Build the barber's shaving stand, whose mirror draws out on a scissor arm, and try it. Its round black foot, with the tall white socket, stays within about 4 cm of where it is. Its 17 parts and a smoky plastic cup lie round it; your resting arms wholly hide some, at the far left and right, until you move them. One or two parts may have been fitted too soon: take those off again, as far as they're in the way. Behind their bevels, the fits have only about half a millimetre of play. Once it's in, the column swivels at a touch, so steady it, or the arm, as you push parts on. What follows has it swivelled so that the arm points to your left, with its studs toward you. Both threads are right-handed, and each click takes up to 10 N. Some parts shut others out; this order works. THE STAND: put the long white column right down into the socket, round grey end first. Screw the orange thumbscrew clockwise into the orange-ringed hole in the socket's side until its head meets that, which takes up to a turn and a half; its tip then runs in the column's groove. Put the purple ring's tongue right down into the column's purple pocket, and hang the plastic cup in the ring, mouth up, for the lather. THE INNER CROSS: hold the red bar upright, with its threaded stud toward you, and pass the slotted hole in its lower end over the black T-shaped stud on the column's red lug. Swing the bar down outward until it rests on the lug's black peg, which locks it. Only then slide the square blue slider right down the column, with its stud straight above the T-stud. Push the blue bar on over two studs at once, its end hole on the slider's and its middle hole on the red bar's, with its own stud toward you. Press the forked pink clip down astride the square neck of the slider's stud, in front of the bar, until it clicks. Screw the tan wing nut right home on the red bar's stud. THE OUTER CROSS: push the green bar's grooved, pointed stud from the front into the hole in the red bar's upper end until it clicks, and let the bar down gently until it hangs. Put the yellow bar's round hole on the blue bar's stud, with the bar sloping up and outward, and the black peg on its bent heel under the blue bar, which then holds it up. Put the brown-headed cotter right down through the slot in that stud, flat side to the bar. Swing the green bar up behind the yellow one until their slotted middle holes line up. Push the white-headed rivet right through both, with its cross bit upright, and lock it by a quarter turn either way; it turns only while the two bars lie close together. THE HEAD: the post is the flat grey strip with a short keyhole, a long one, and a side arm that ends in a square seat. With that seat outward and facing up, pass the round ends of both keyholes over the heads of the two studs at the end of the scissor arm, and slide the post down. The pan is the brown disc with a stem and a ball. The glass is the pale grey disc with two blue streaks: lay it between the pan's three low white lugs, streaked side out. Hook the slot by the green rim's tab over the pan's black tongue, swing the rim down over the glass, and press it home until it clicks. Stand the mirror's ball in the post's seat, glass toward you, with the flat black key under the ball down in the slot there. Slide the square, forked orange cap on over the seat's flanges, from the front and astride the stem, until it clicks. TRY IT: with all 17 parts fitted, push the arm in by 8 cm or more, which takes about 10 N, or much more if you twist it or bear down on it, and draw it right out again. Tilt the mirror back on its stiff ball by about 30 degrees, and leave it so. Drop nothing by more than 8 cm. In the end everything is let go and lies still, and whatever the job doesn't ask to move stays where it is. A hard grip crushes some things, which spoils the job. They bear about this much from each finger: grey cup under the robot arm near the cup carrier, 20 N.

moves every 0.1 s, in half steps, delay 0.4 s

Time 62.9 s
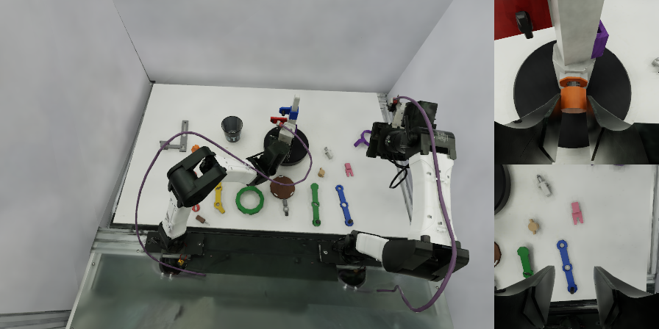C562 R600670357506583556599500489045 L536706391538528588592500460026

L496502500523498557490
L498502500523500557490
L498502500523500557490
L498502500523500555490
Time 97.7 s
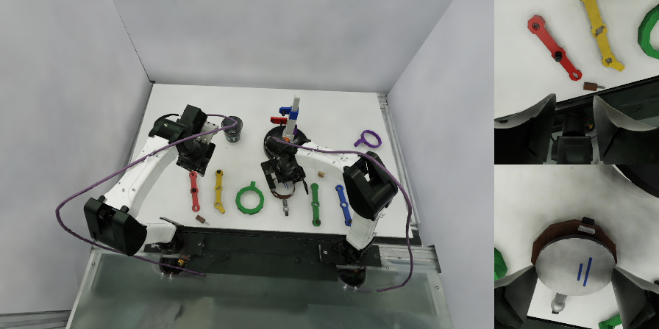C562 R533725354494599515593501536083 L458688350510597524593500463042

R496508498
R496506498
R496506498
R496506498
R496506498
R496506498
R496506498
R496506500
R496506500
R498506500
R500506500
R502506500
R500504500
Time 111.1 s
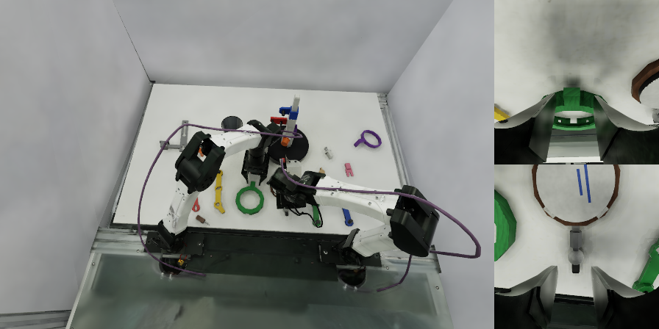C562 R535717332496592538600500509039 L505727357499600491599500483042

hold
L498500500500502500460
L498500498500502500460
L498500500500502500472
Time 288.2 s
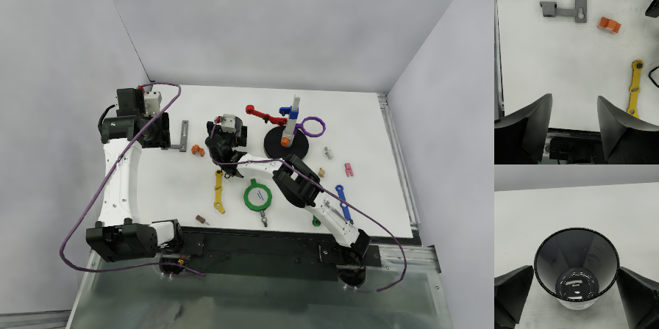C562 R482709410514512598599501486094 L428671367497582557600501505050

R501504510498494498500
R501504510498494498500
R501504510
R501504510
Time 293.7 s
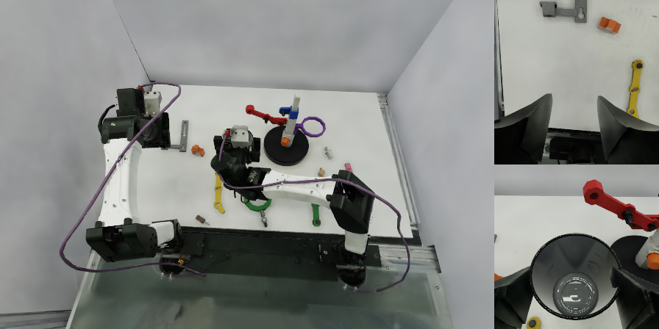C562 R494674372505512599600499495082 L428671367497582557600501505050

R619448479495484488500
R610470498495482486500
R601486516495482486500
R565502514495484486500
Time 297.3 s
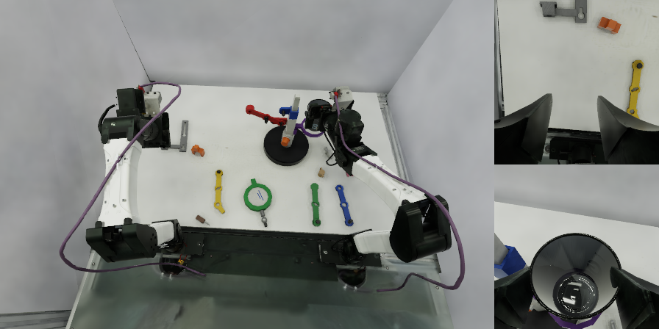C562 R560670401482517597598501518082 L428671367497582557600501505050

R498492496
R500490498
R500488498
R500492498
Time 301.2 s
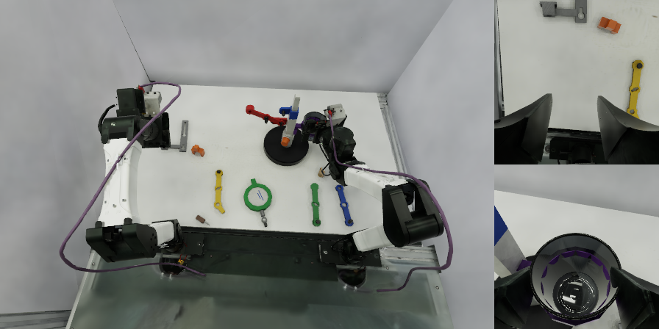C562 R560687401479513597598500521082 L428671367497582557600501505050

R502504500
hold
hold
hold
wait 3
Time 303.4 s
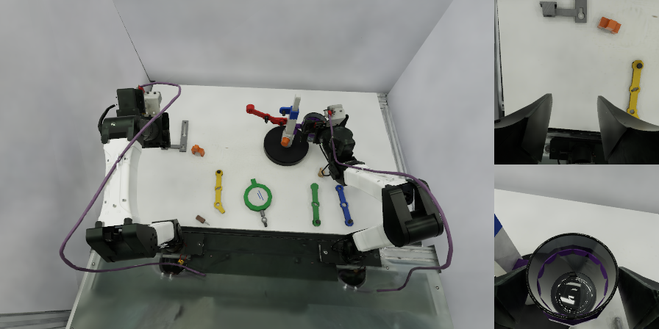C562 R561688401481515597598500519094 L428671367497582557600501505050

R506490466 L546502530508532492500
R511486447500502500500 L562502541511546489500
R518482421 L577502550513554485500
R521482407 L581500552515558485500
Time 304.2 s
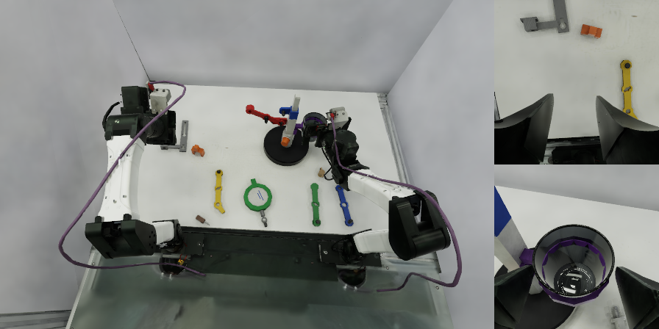C562 R562685394480515597598500520094 L435671371510580559599497488047

R529530438464504494488 L585494549517560485500
R529534440458506494492 L587488549519562483500
R529532444456506494500 L587482549523562483500
R533528444454506495500 L589474551525564481500
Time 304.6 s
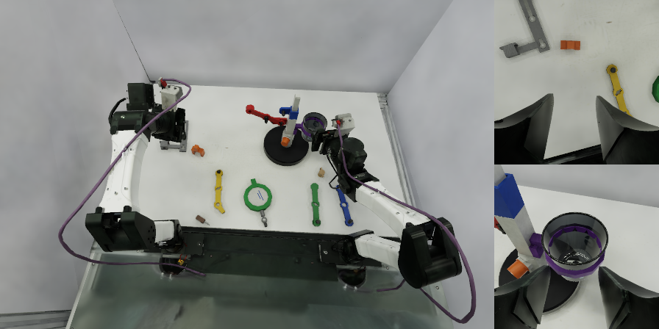C562 R564682385480518596598500520054 L443672376526576559595493469047

R539532442452506495500 L589468551527564480500
R539536438448506495500 L591468549527564480500
R536538436446506495500 L591470547527564480500
R534542434446504495500 L590472541525564479500
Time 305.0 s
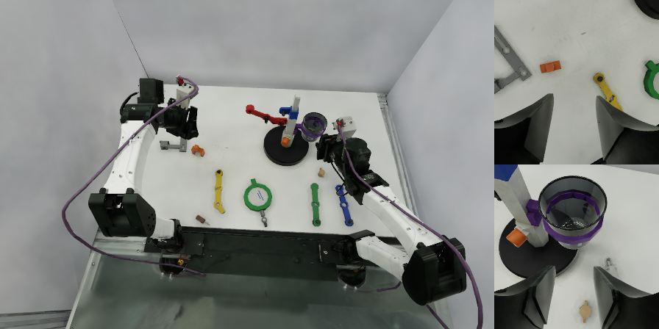C562 R567686377482537591598499520044 L453674382544573553583488446047

R534548436444504495500 L588470541525564479500
R534554436442504495500 L588472539523564479500
R535554438440502493500 L588474533521564479500
R533552440442502493500 L590476525519564479500
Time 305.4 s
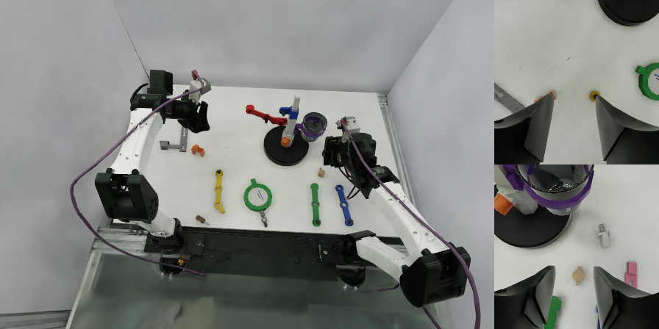C562 R572689369486558581598499517044 L464674389562565544566488425047

R533550442444500493500 L587480517515564477500
R533552444446500493500 L585482513513564477500
R535552446446500493500 L583482511513564477500
R535552450445500491500 L576484504509558479500
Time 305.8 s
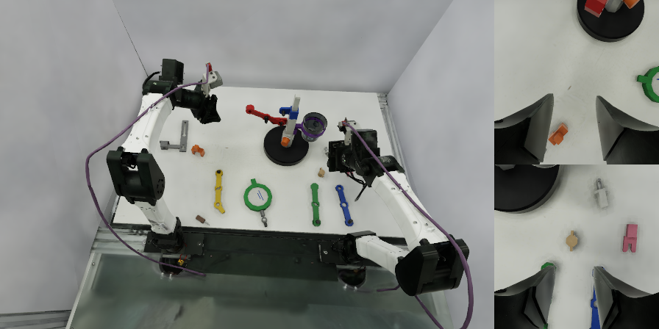C562 R577696362490578562599501514044 L474672398576557532543493410047

R535550452445500491500 L572486494505554480500
R534548456450500493500 L551486477499540482500
R532542460456500492500 L532486466495528484500
R530536466462502494500 L518488457489516489500
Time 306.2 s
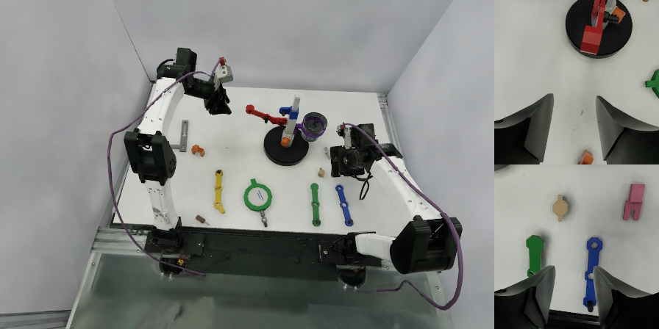C562 R582703355494593537599501513044 L485671406585551515517500402047

R527528472470500494500 L512480465493510488500
R523522479476500493500 L515478473495508488500
R521516481480500495500 L515478477495508488500
R521514483482502495500 L513480479495506490500
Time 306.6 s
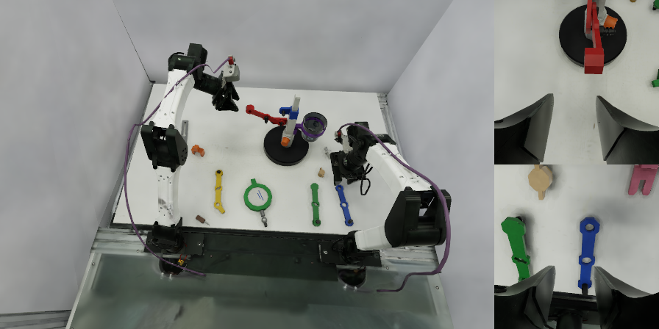C562 R585711350497599513599502512044 L491672409588548502501503400047

R521514483482502493500 L511482483498504492500
R521514483482502493500 L508488492500502494500
R521514483482500493500 L504492496
R519508485488500495500 L500496498
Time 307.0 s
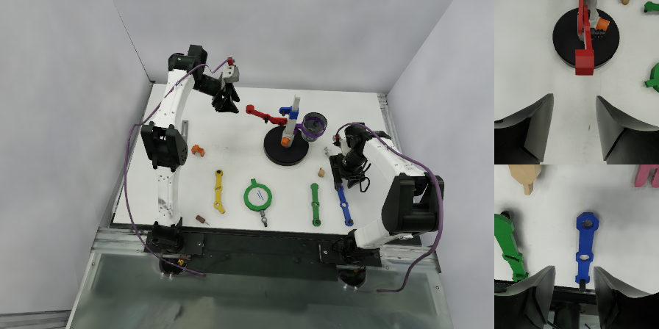C562 R587715349497600502599502512044 L491672406589546499499501400047

R517502485492500494500
R515498485494500494500
R513496487494500494500 L498494500
R513498487494502496500 L498490502
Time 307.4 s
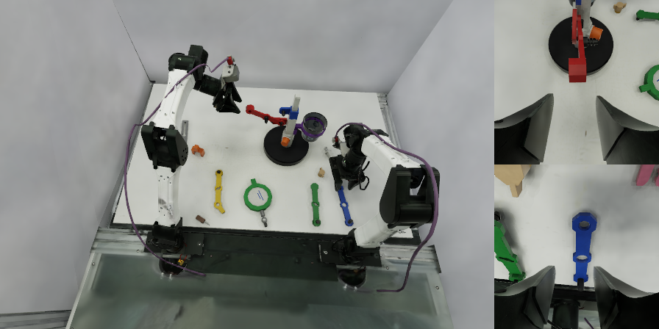C562 R588717348498600495599502511044 L493670405590543497497500400047

R513498487494502496500 L498492502
R511498487496502496500
R508498492 L498502504
R504500494 L498502502
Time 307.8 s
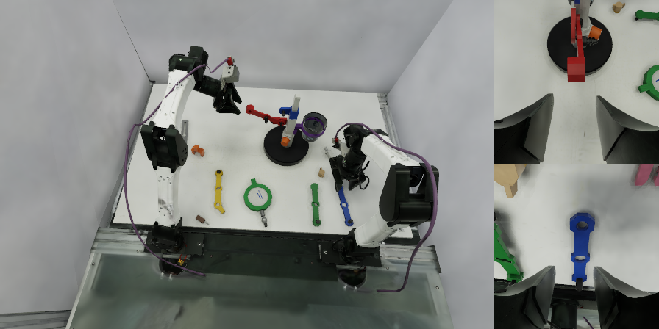C562 R588718348499600494599502511044 L493670405590543497497500400047

L498502502
hold
hold
hold
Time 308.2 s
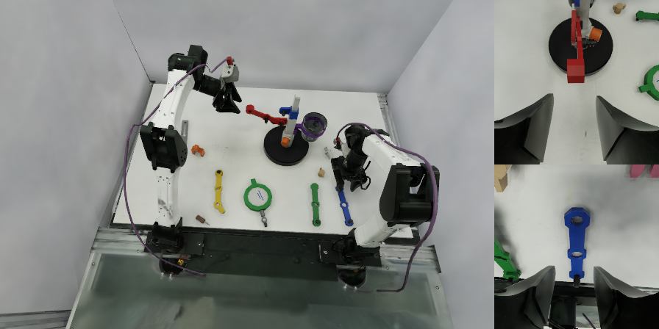C562 R590717347501600492599500511044 L493670404590543498497501400047

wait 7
R500520496
R500536496
R500546496
R500546502
R498542508
R498540508
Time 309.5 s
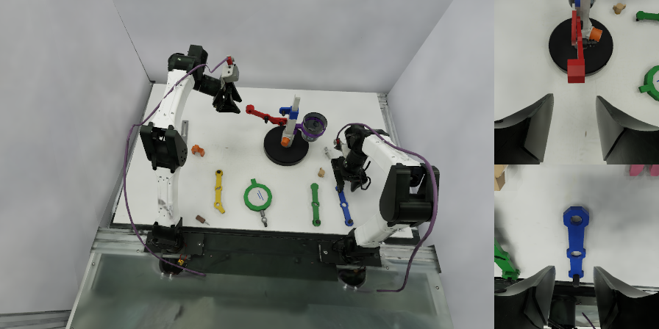C562 R590718346501600491599500511044 L493670405590543498497501400047

R498532506
R500530506
R500530504
R500532502
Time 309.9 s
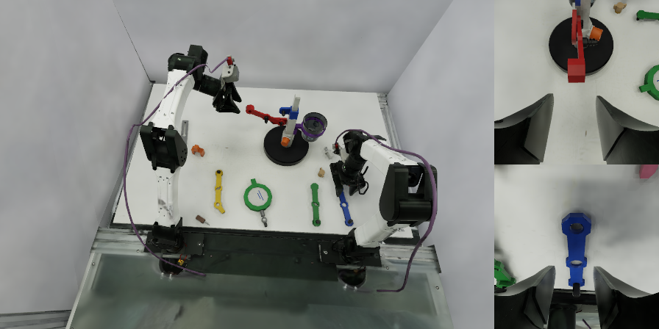C562 R590723345501600492599500511044 L493670405590543498497501400047

R500532500
R498526502
R498520502
R498516502
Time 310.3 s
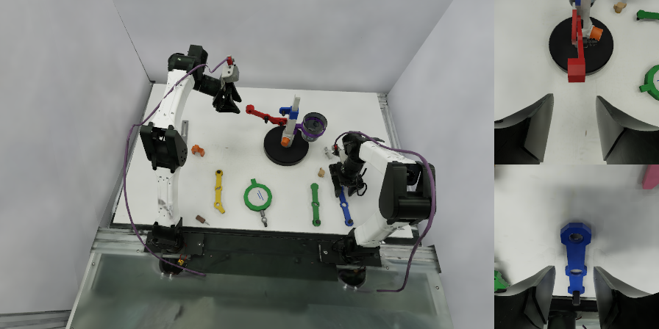C562 R590726345501600492599500511044 L493670405590543498497501400047

R498514500
R498512500
R498512498
R498510498
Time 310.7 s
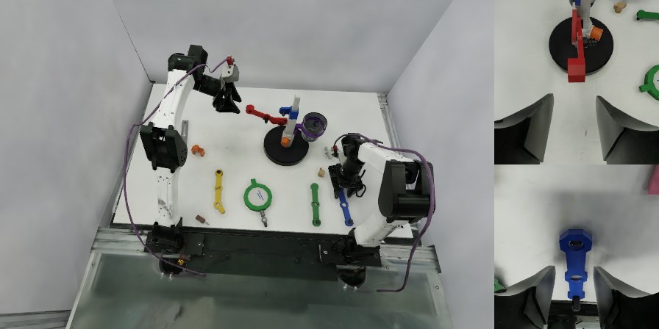C562 R590728345501600492599500510044 L493670405590543498497501400047

R498506498
hold
hold
R500500500498498500460
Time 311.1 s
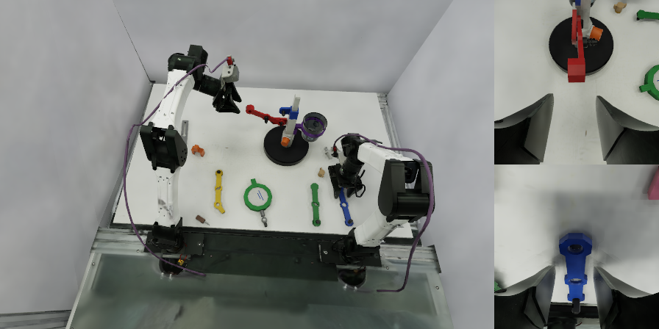C562 R590729345501600492599500510044 L493670405590543498497501400047

R500500500498498500460
R500500500498498500468
R498500500498498500481
R498500500500498500481
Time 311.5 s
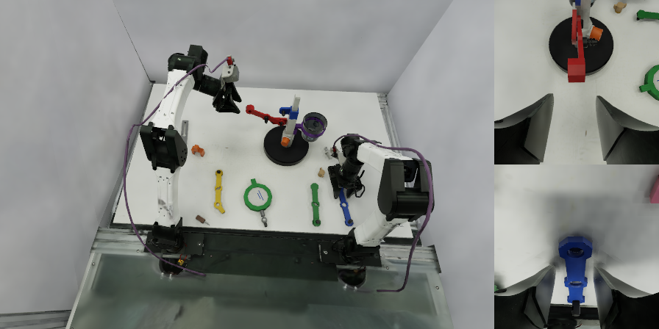C562 R590730345501600492599500510038 L493670405590543498497501400047

R500500500500500500481
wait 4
L514506499
L526512499
L534516496
L536516494
L526508497
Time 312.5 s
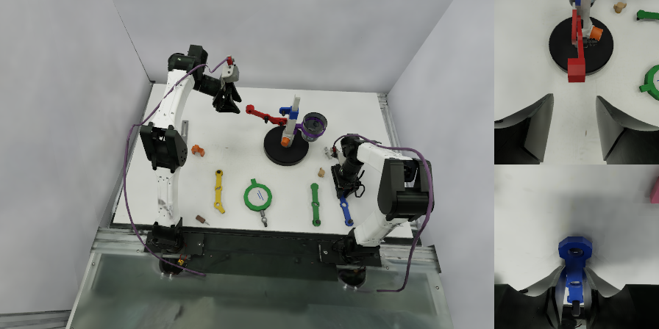C562 R590730345501600492599500511020 L493670405590543498497501400047

L518504501
L516506499
L518508497
L522510495
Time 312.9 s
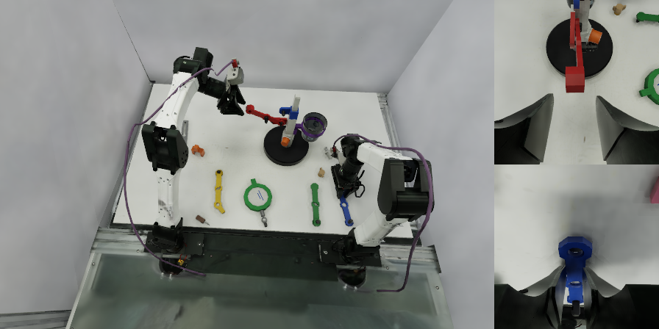C562 R590730345501600492599500511020 L497672404590543497497500400047

L524508495
L518508495
L512504497
L506502498
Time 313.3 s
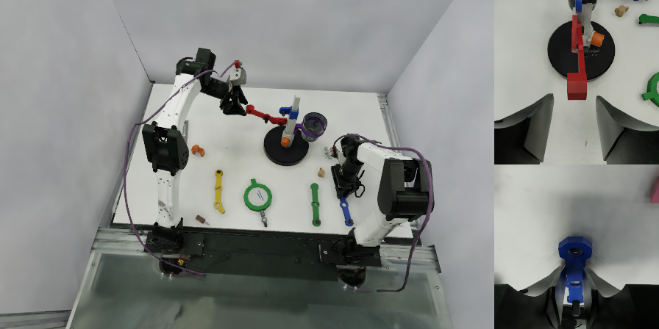C562 R590730345501600492599500511020 L498673405590543498497500400047

L504502496
L504502496
L504502496
L504500496
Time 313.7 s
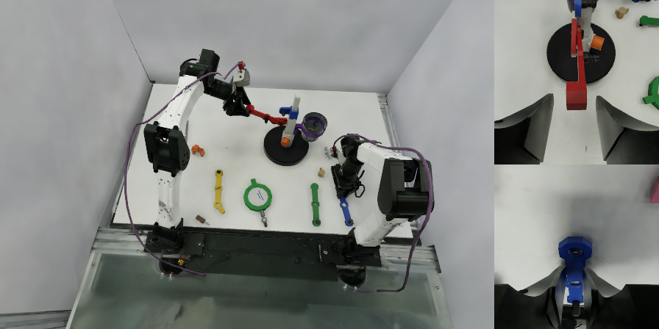C562 R590730345501600492599500511020 L501674405590543498497500400047

L504500496
hold
hold
hold
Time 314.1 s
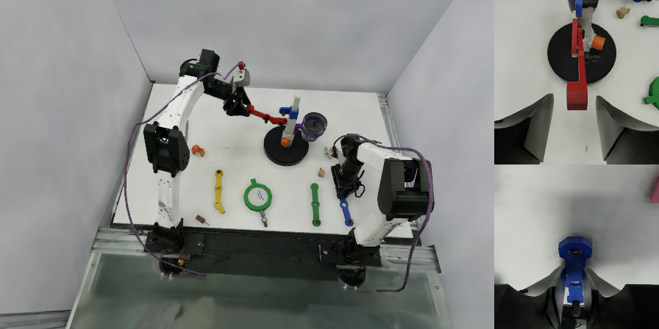C562 R590730345501600492599500511020 L501674405590543498498501400047

L498502500500500500460
L498502500500500500460
L498502500500500500466
L500500500500500500482
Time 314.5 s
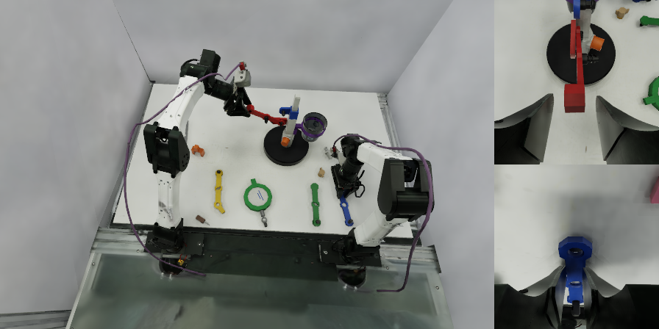C562 R590730345501600492599500511020 L502674404590543498497501400047

L498502500500500500481
L500500500500500500481
hold
hold
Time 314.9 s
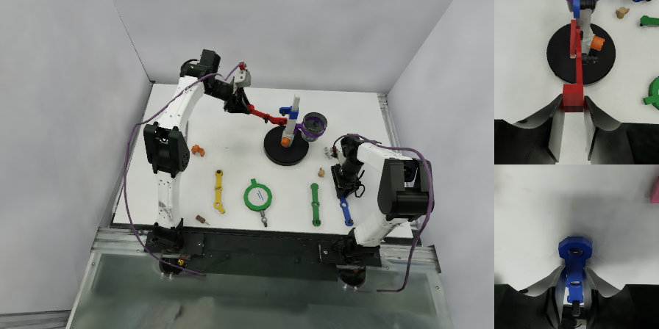C562 R590730345501600492599500511020 L502674404590543498497501400020

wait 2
R500482500 L502502498
R500462500 L504502496
R498434500 L504502496
R496406504 L504502496
R496414508506502502490 L504502498
R478414507519510509490 L504502498
R458422506529516516490 L504502498
R439420511537524522490 L504502498
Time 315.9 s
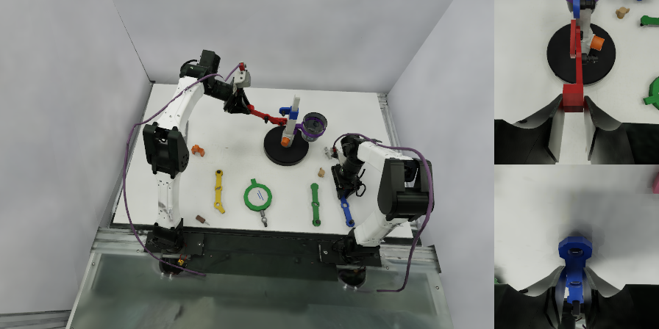C562 R590727344501599489599500511020 L501674404590543498497502400020

R425420520544528528490 L504502498
R419428523544532532490 L504502498
R419436525542534534490 L504502498
R417444529542534534490 L504502498
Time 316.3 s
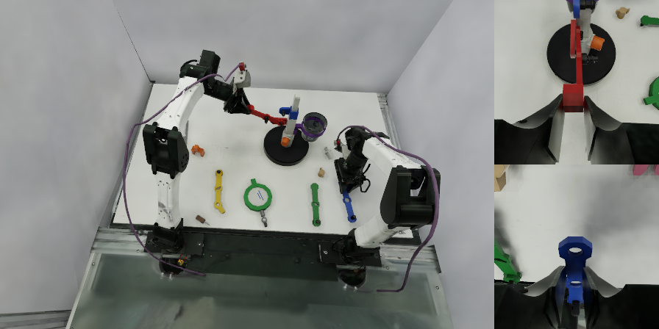C562 R589717346499600497600502508020 L501674404590543498498502400020

R418442537544534536490 L502502498
R416442545548534535490 L502502498
R419438549550534537490
R419436553550534537490 L502502498
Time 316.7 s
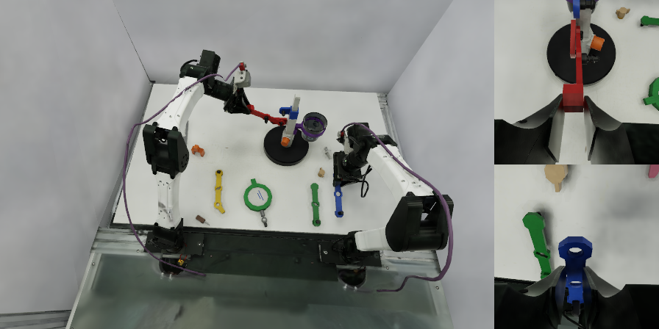C562 R580708348490598514599510500020 L501674404590543499498501400020

R421434558552536539490
R423432562552536537490
R426432566554538537490
R430428570556540537490
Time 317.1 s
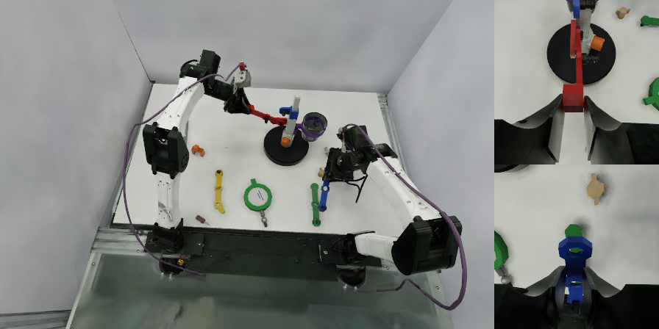C562 R568702351481591536596524489020 L502674404590543499498502400020

R432426576558540539490
R434422580560542539490
R436416582560542541490
R437412584562542543490
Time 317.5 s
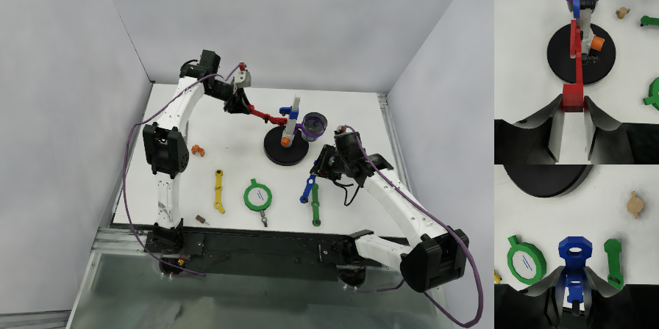C562 R557697355475581554591539484020 L502674404590543499498502400020

R439408584563544545490
R439412586563544545490
R441414583563544545490
R444412581561542545490
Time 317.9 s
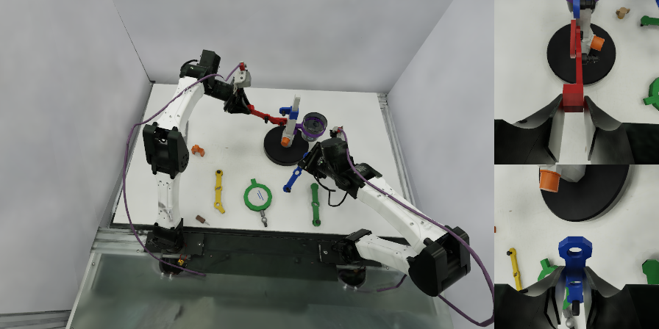C562 R546694361475566571584552482020 L502674404590543499498502400020

R448406579561542545490
R456402573559538545490
R462404564557536545490
R469406556552532543490
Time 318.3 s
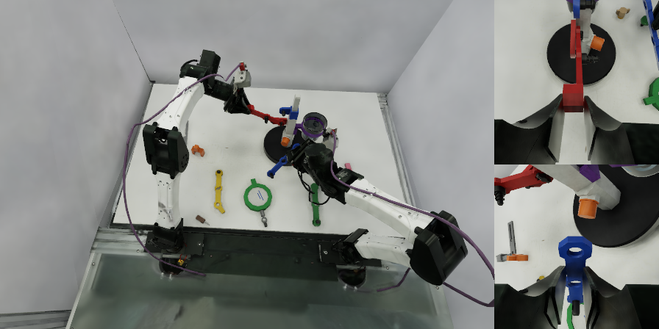C562 R536691370479547586575564483020 L502674404590543499498502400020

R473408552548530541490
R481412549542524538490
R487412549538520536490
R491408547534516534490
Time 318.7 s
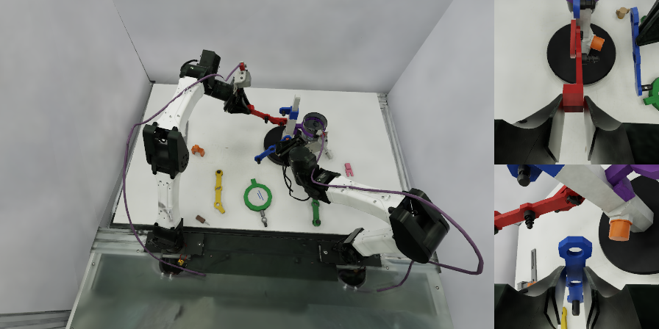C562 R528689379487528595567573487020 L502674404590543499498502400020

R492404542530512530490
R496412536526508527490
R502420534521506523490
R506430536519506521490
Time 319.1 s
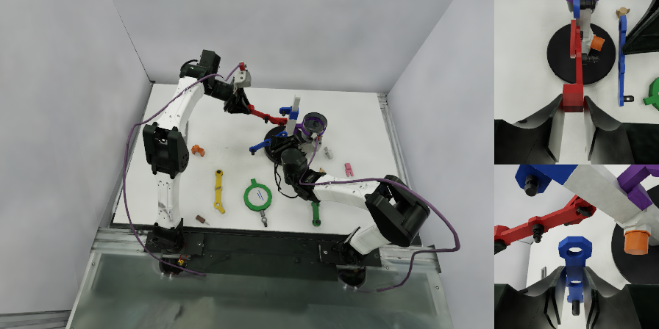C562 R524689384494518598562578490020 L502674404590543499498502400020

R504434536517504519490
R498436534517502517490
R495434526517502517490
R495434520517500517490
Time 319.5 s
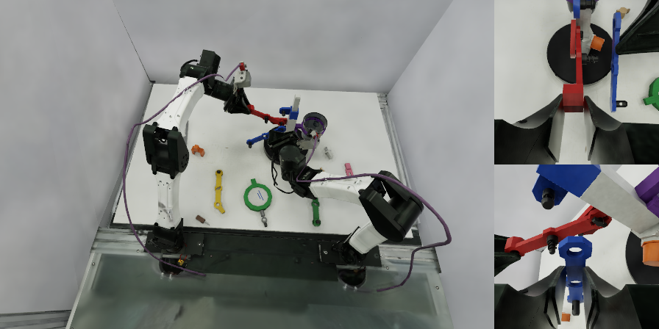C562 R523686388495513599558581492020 L502674404590543499498502400020

R495436514517500517490
R495436514517500517490
R497436514517500517490
R497436514517500517490
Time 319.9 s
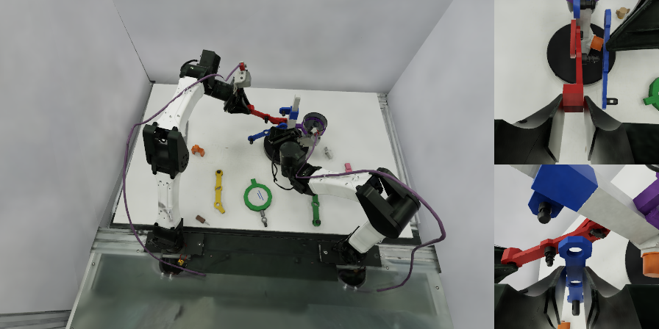C562 R524685391498512599558581491020 L502674404590543499498502400020

R497442512515500515490
R498456506513500511490
R498472500506500508490
R500484498
R502492498
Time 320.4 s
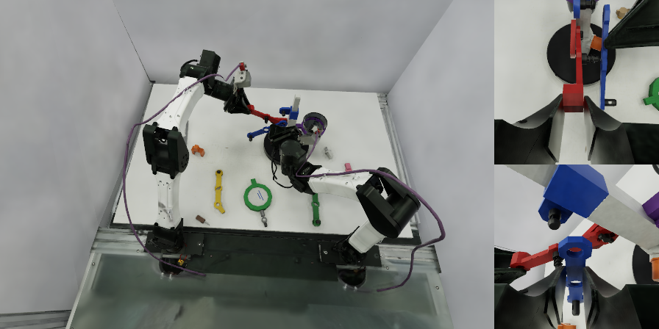C562 R524682392497509600555583494020 L502674404590543499498502400020

R502494498
R502494498
R502494498
R502496498
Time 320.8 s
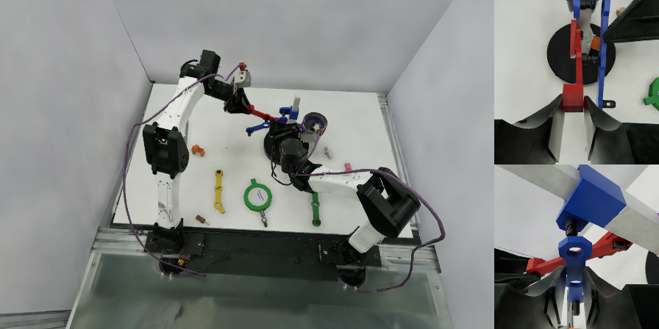C562 R523678393497505600552585497020 L502674404590543499498502400020

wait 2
R500506500
R500506500
R500506500
R500504500
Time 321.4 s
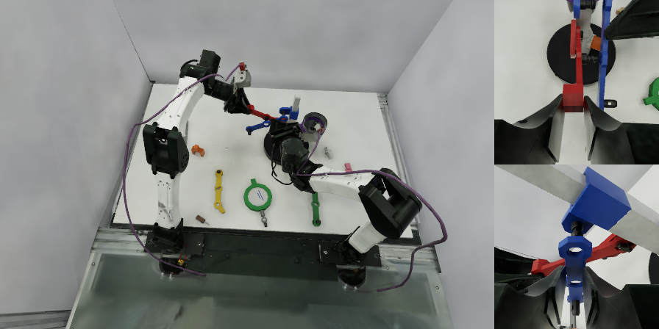C562 R523677393497504600551586498020 L502674404590543499498502400020

hold
hold
hold
hold
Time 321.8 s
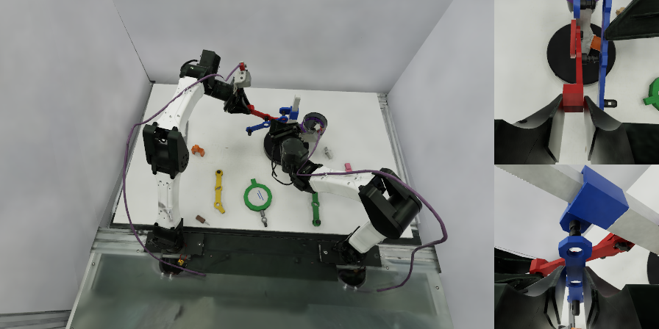C562 R523677393497505600551586497020 L502674404590543499498502400020

R500500506
R499500512
R499498516
R499502512
R498512506
R498510506
R498510506
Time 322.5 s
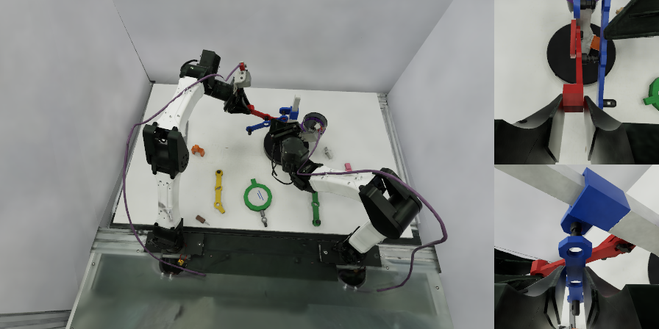C562 R524676394497505600551586498020 L502674404590543499498502400020

R498510506
R498510504
R498510504
R500508502
R500506502
hold
